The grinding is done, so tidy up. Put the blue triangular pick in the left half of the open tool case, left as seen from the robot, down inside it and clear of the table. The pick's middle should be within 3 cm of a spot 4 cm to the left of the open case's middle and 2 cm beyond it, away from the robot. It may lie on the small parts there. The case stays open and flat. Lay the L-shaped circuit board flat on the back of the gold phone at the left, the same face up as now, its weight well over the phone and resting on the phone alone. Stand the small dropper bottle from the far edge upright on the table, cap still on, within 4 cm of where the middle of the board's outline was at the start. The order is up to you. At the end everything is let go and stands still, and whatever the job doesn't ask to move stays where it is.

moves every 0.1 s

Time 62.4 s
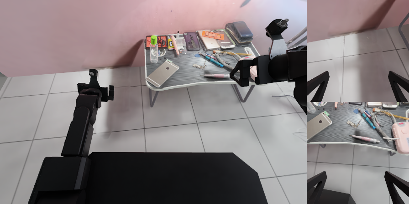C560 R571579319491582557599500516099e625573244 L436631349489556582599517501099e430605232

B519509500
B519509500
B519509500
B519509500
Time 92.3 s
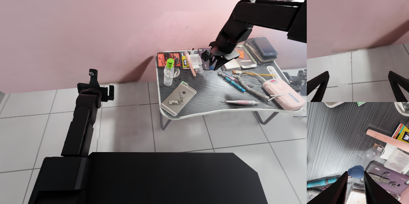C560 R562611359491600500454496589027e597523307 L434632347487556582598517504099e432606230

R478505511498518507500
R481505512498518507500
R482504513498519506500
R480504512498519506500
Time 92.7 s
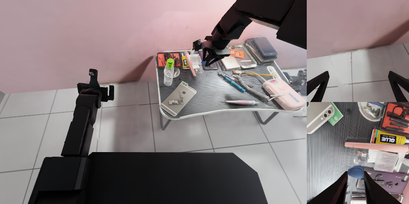C560 R554609364482598502478494597027e594527307 L434632347487556582598517504099e432606230

R479505512498518507500
R480506510497518507500e490511503
R481506510497518507500
R482507509498517506500
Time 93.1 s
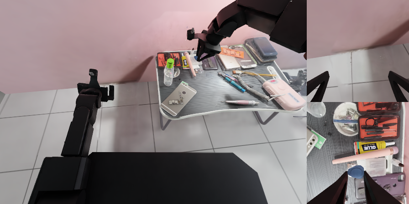C560 R547607369472596507505494600027e592531308 L434632347487556582598517504099e432606230

R480508508497518507500
R479509506497517507500
R478508506497515506500
R478507503497513506500
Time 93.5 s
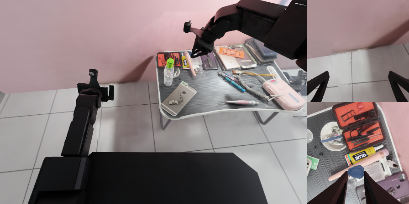C560 R542607374466593513531498595027e592535307 L434632347487556582598517504099e432606230

R472507506499512505500
R465507507500511504500
R455508507500511505500
R451508507500511505500
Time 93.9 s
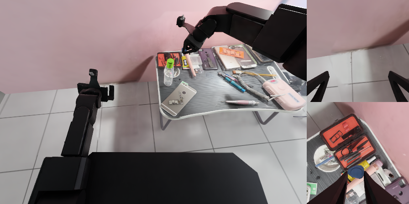C560 R532607381465591523550498587027e587538308 L434632347487556582598517504099e432606230

R461509503499508503500
R462509503499509503500
R462510508500513504500e474519502
R468510502499508504500e478517501
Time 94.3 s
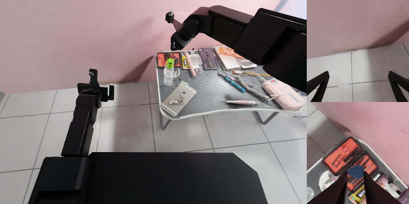C560 R519607385465588530562498578027e580542310 L434632347487556582598517504099e432606230

R471513498499506503500
R482513503499510502500
R482517503499507502500
R479522499498502501500
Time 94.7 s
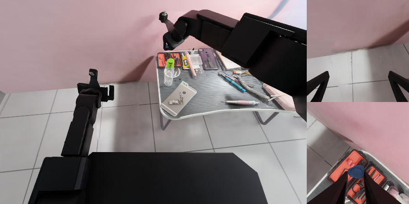C560 R512609387465587535570500572027e573545310 L434632347487556582598517504099e432606230

R486522497
R495522498
R500522498
R499523496
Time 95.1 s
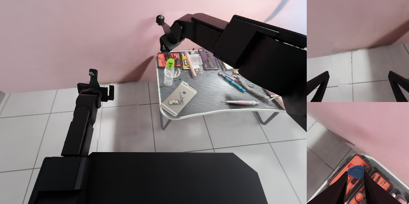C560 R510612389464587535570500571027e568545311 L434632347487556582598517504099e432606230

R496522494
R495520494
R496519494
R497519494
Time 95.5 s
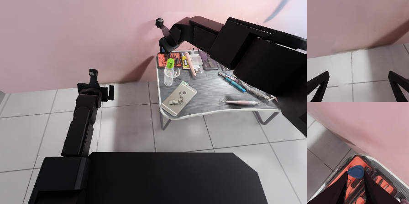C560 R509615389464587535570500571027e565546311 L434632347487556582598517504099e432606230

R498520494
R497517493
R497514493
R497512494
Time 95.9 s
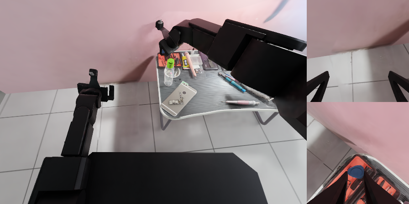C560 R509617389464587534570501571027e564547311 L434632347487556582598517504099e432606230

R497511494
R497511494
R496510494
R497509494
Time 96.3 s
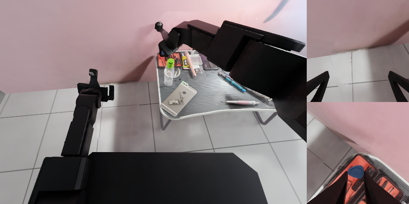C560 R509619388465588533570501571027e563547311 L434632347487556582598517504099e432606230

R499506497
R501502499
hold
hold
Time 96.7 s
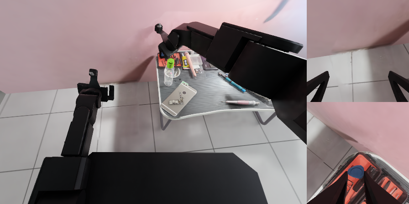C560 R509620387465588533570501571027e563548311 L434632347487556582598517504099e432606230

hold
R499499500500500500514
R499499500500500500510
R499499500500500500507
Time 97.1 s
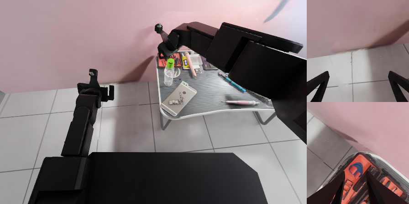C560 R509620387465588533570501571036e563548311 L434632347487556582598517504099e432606230

hold
hold
hold
R501494499
R502489497
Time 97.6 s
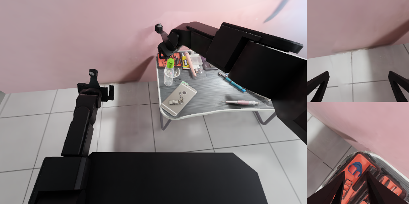C560 R508620387467588533571500571036e564548310 L434632347487556582598517504099e432606230

R505477494
R515471494
R518474498502503503500
R513479500503504503500
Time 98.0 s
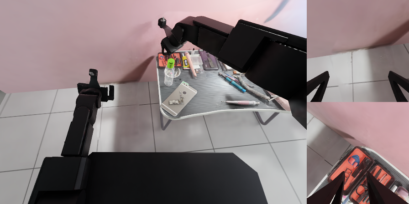C560 R513612385468588535572499569036e574548309 L434632347487556582598517504099e432606230

R511485499503508503500
R515490499504512504500
R522495499504514505500
R527497500504516504500
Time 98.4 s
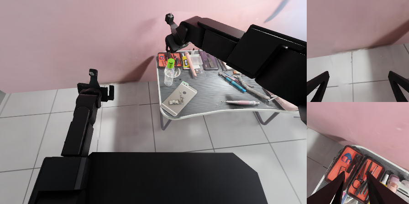C560 R519609386472585545584500554036e581550306 L434632347487556582598517504099e432606230

R529496502505517504500
R528495503506516504500
R531498503505516503500
R534501504505516502500e514517486
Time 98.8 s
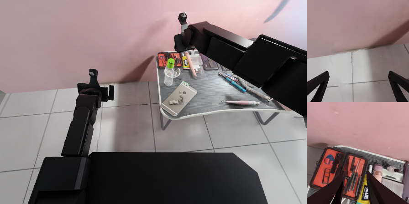C560 R530609388481580557595499532036e587555303 L434632347487556582598517504099e432606230

R535503505505515502500e512516487
R530506503503514503500
R528504503502511502500
R519499503502506501500
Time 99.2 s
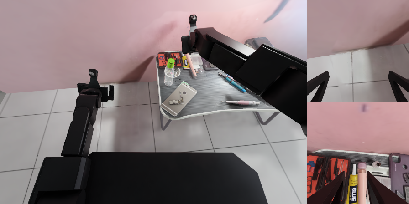C560 R538611390489577563599500517036e589560300 L434632347487556582598517504099e432606230

R519500503502506500500
R519502503502507501500
R518503502501506501500
R518503501501506500500
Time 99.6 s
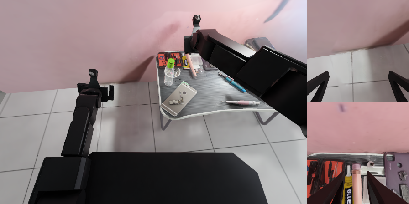C560 R541611391492575565599501510036e589561299 L434632347487556582598517504099e432606230

R518501502501505500500
R514501501501503500500
R515501502501504500500
R518502502501505500500
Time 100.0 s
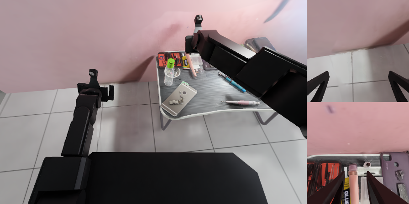C560 R543611391494574567600502507036e589562298 L434632347487556582598517504099e432606230

R518503502500505500500
R516503501500504500500
R514502501500503500500
R512502500
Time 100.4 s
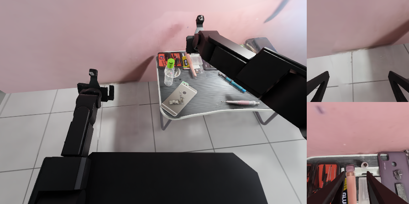C560 R544612392495574567600502505036e589562298 L434632347487556582598517504099e432606230

R512501500
R512501500
R512501500
R510501501
R505500500
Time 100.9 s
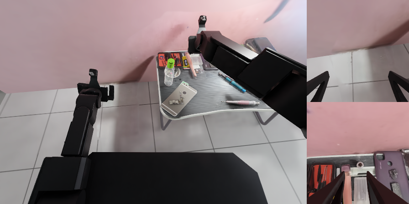C560 R547612392496574567600502503036e590562298 L434632347487556582598517504099e432606230

hold
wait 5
R500501501
R501503502
R504506504500501499500
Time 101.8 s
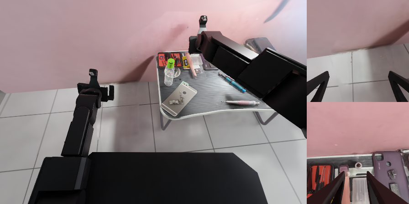C560 R548612392497574568600501503036e591562298 L434632347487556582598517504099e432606230

R504509505
R502511506
R500511507
R494509508
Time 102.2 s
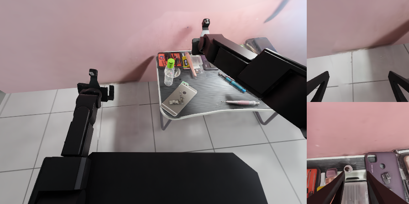C560 R553617394499574568600500501036e590562298 L434632347487556582598517504099e432606230

R491507508
R490504508
R492503508
R492501508
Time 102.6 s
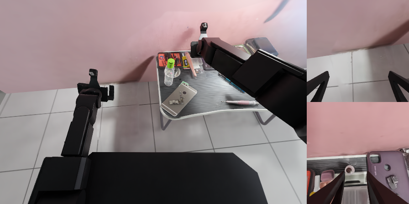C560 R553622395499575567600500501036e587563299 L434632347487556582598517504099e432606230

R492498508
R491493508501500501495
R490490507501500501495
R489489507501499501495
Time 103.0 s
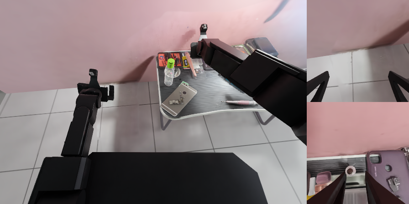C560 R553623396500575566600499501031e585563299 L434632347487556582598517504099e432606230

R489490507501499501495
R489490506501499501495
R491492504501499501495
R495496502501499500495
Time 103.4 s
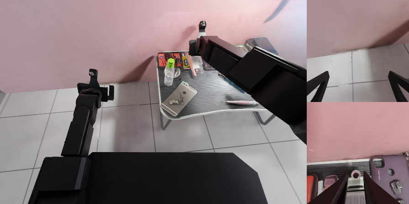C560 R551621397499574567600500501024e584562300 L434632347487556582598517504099e432606230

R498499500500499500495
R498499500500499500495
R498499500500500500495
R499499500500500500495
